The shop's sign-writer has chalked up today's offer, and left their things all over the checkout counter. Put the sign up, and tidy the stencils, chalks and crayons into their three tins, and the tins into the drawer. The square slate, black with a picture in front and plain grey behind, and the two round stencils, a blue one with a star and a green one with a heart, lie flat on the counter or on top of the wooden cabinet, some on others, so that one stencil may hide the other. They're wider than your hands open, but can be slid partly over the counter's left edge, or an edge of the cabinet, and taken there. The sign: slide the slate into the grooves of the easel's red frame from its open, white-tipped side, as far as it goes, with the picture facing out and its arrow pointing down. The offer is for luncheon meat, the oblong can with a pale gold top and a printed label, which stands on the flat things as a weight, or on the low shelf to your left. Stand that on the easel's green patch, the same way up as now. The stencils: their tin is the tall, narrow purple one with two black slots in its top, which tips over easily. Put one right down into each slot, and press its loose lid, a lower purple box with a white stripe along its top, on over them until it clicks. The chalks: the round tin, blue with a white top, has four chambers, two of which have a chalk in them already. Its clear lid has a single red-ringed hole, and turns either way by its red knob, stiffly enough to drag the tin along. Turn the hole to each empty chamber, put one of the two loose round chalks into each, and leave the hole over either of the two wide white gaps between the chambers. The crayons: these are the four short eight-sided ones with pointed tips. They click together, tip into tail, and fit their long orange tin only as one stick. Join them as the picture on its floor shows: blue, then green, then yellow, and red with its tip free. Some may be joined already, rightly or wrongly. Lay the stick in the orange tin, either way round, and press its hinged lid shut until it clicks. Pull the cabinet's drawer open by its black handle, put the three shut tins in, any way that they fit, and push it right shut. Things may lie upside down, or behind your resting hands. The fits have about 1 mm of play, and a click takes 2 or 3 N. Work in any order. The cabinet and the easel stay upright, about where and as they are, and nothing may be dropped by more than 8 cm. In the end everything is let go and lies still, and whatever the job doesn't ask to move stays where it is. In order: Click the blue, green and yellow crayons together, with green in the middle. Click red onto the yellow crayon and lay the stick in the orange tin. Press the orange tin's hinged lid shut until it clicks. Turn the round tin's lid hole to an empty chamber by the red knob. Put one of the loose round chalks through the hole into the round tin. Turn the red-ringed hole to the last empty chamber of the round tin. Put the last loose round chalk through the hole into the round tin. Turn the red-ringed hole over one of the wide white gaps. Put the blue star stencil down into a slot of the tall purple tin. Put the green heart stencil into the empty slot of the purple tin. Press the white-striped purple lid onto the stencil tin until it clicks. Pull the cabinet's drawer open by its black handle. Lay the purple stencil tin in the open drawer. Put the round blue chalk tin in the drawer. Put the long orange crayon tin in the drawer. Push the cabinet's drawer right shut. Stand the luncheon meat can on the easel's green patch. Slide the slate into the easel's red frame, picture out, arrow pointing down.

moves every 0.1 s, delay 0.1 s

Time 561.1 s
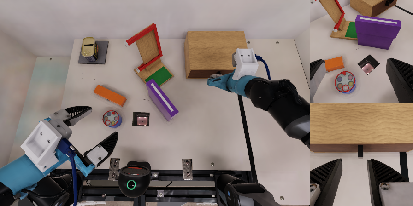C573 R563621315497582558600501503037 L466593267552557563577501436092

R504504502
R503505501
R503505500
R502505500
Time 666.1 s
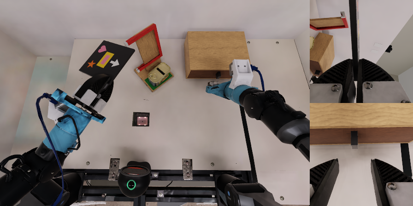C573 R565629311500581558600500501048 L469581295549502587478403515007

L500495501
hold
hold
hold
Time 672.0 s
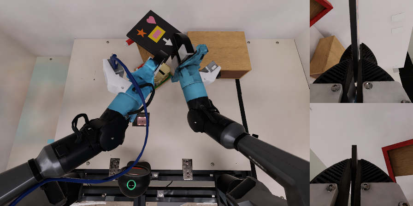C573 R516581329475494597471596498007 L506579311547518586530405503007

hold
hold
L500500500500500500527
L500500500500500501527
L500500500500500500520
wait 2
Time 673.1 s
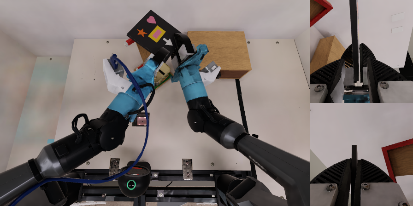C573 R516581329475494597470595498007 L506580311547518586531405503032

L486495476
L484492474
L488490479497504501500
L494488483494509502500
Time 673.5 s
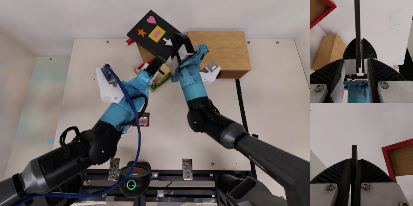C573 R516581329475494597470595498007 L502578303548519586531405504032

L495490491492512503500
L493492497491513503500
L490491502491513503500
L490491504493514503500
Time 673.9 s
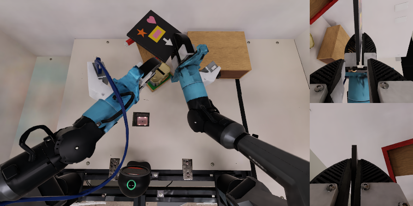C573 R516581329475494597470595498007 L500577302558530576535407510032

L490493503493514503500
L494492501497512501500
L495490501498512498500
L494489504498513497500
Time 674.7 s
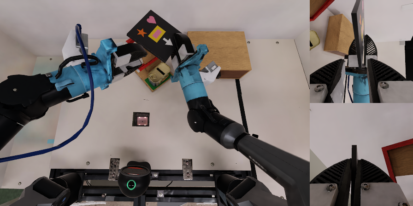C573 R516581329475494597470595498007 L491575308574537555539408509032

L495496505498517493500
L498495508499517492500
L500495510499516492500
L502494506500511494500
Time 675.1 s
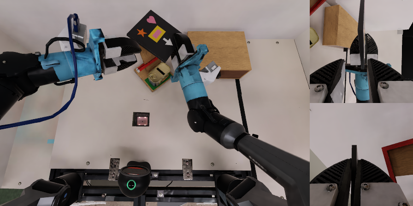C573 R516581329475494597470595498007 L489576312584534541535407506032

L503493501501506495500
L504493498501503496500
L504492498501502497500
L503494499500502497500
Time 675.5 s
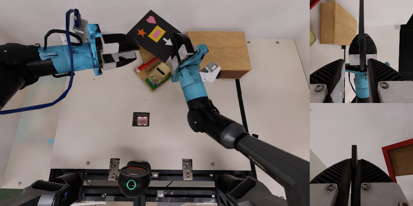C573 R516581329475494597470595498007 L488576313586533538534406504032

L503494499500502497500
L502495499
L501496499
L501497500
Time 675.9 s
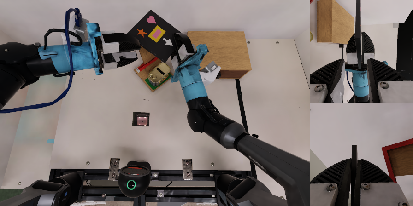C573 R516581329475494597470595498007 L489575312588531537532405504032

hold
hold
hold
hold
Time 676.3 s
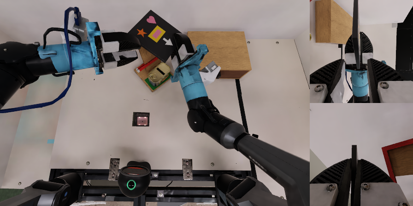C573 R516581329475494597470595498007 L489574312588530537531405503032

L510504504
L519506508
L527508511
L530509513
L520506510
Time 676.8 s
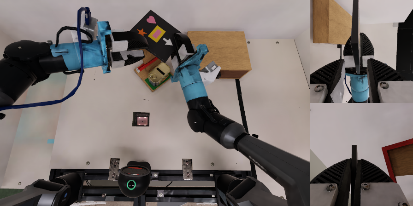C573 R516581329475494597470595498007 L495576314588530536531405504032

L510503506
L503500503
L501499502
hold
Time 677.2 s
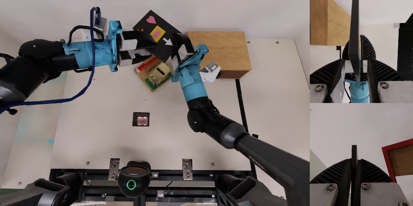C573 R516581329475494597470595498007 L499578316588530536531405504032

hold
hold
hold
hold
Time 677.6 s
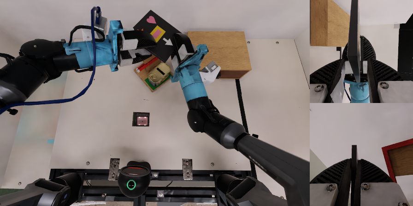C573 R516581329475494597470595498007 L499578317588531537531405504032

hold
L500500500500499500468
L500500500500499500468
L500500500500500500481
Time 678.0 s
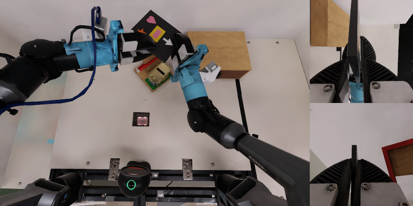C573 R516582329475494597470595498007 L499577317588530537531405504008

L500501499500500501493
L500501499500500501493
L500501499500500500493
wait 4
R500500500500500500540
R500500500500500500540
R500501500500500500540
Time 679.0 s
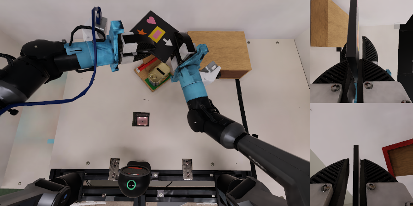C573 R516581330475493597470595499035 L499579317587531537532405504008

R500502500499500499524 L500497500
R500503500499500499511 L500497500
R500503500 L500497500
R500503500 L500497500
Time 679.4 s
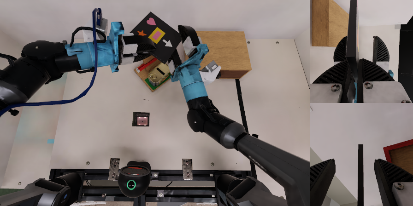C573 R516581330475493597470595499059 L499579317587531537532405504008

R500503500 L500497500
R500503499 L500497500
R502503489 L500497500
R505504478 L500497500
R509505470 L500497500
R511506467
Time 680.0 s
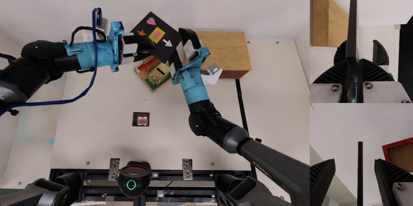C573 R517581324474494596471596498059 L499578317587531537532405504008

R507507475502499492500 L492501496506503505494
R502509483504498483500 L484504492512506510494
R495514486507494469500 L470512485521509517494
R491517485510491460500 L458521480527511522494
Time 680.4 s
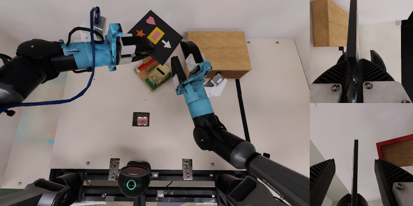C573 R517584318470495595486599500059 L496578315587533536538408492008

R488520483512489454500 L449533476529512523494
R488523483513488452500 L445539474528513524494
R488525482515487451500 L444544475526513522494
R488526482516486452500 L444546477525512521494
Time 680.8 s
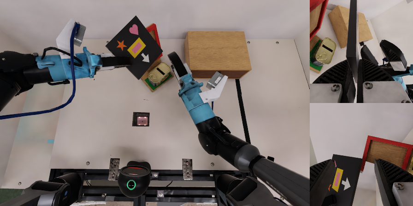C573 R512590312456500590535592518059 L478587307582543537556428459008

R489526481517485453500 L448548481522511519494
R489526481518485454500 L451548485520511517494
R489527481520484455500 L459546492516509514494
R488526481521483456500 L466544497513508512494
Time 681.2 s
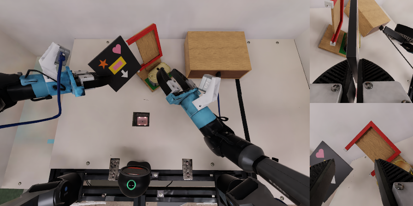C573 R508597306442507581569557544059 L462599302578549540562453437008

R489525482520483460500 L474543502509506509494
R491527484519484463500 L479542504507505508494
R493525486515486470500 L487536508503504505494
R495523488512488475500 L493530511501502503494
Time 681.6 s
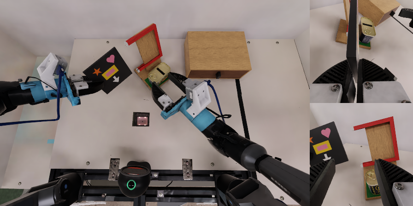C573 R504602301432514572573513567059 L454610304575552540561467428008

R498518492506493485500 L497524513
R500514495502497492500 L498519514
R502510498 L500514510
R503509499 L501510505
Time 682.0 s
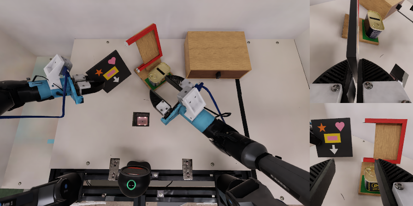C573 R503605299429517568569498573059 L453616307575553540561468428008

R503509499497501500500 L502507501
R503509499497501500500 L502505500
R502507499 L501505500
R501504500 L501506500
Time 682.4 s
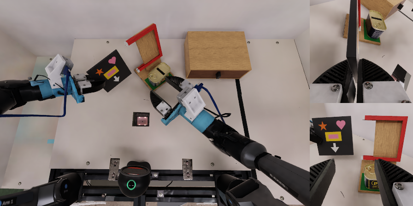C573 R503606299429519568569499572059 L453616308575553540561468428008

L501505500
L501503500
hold
hold
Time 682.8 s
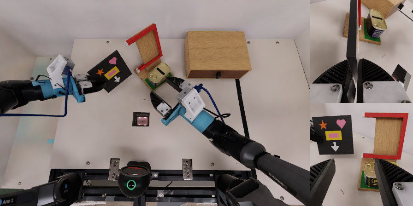C573 R503607299429519568569499572059 L453617308575553540561467428008

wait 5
L502500501
L504500502
L506500503
L506500505
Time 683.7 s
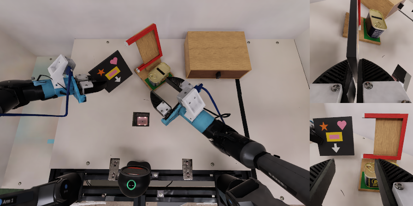C573 R503607299429519568569499572059 L454617308575553539561467428008

L506499505500499499494
L505498506
L503498505
L501498504
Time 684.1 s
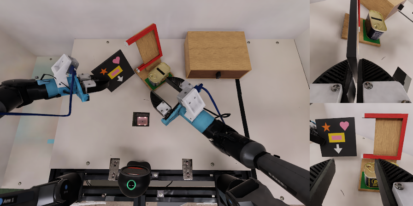C573 R503607299429519568569499572059 L456618309575553540561466429008

L500498503
L500498502
L500498502
L500498502
L500498501
hold
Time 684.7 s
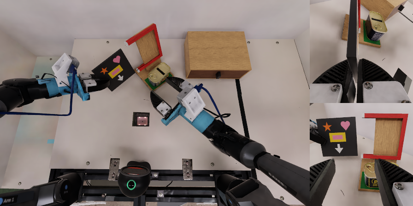C573 R503607299429519568569499572059 L456618310575553540561466429008

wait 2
L502499502
L503498503
L505498505
L505499505
L506499505
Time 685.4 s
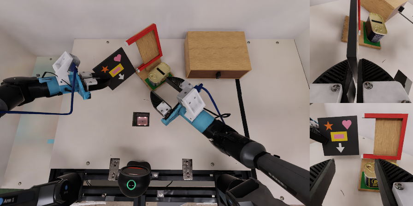C573 R503607299429519568569499572059 L457617311575552540561467429008

L505500505500500499494
L503500503
L501501502
hold
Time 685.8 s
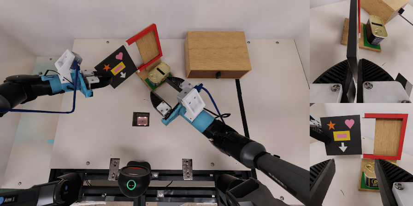C573 R503607299429519568569499572059 L459616312575552540561466429008

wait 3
L501501500
L501502500
L502502500
L502503500
L501502499
hold
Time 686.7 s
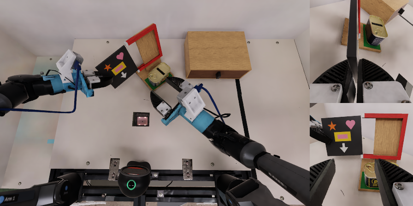C573 R503607299429519568569499572059 L459617313576552540561466429008

hold
hold
L501502499
L502502500
L503502501
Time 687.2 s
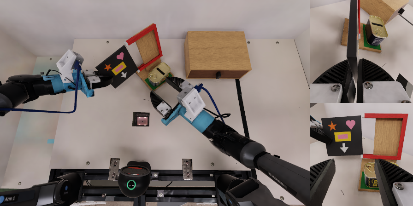C573 R503607299429519568569499572059 L460617313576552540561466429008

L504502502
L505501503
L505500504
L503500502
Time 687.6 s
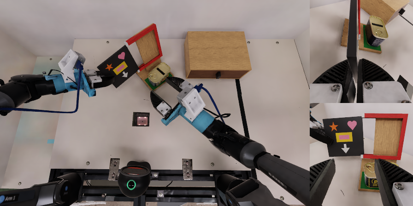C573 R503607299429519568569499572059 L461617313576552540561466429008

L502500501
hold
hold
L502499502498501501508
L503497503498502502500
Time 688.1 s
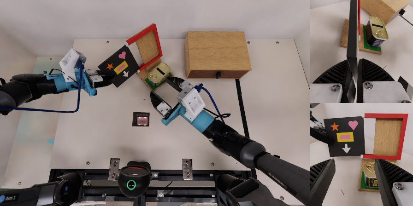C573 R503607299429519568569499572059 L461617314576552540561466429008

L502496504497502504500
L502496503497503504500
L502497504497502504500
L502498504497502504500
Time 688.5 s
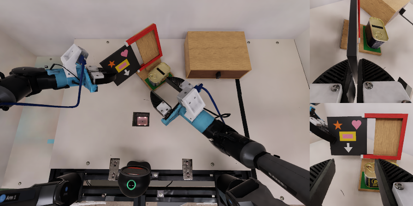C573 R503607299429519568569499572059 L463616316575555537561466428008

L504499503498502503500
L504500504
L504501503
L505501504
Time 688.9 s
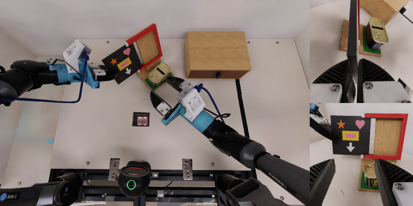C573 R503607299429519568569499572059 L464615318574557535560465428008

L505500504
L505500504
L505501504
L505501505
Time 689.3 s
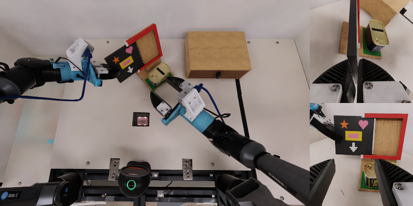C573 R503607299429519568569499572059 L466615319574557535560465428008

L505501505
L505501505
L505500505
L505500505
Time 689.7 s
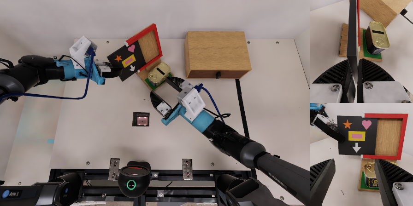C573 R503607299429519568569499572059 L468615321574557535560465428008

L505500505
L506500505
L505500505
L505500505
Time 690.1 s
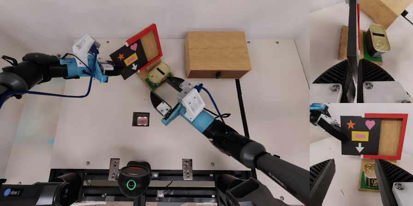C573 R503607299429519568569499572059 L470615323574557535560466428008

L506500505
L505500505
L505499505
L506499505
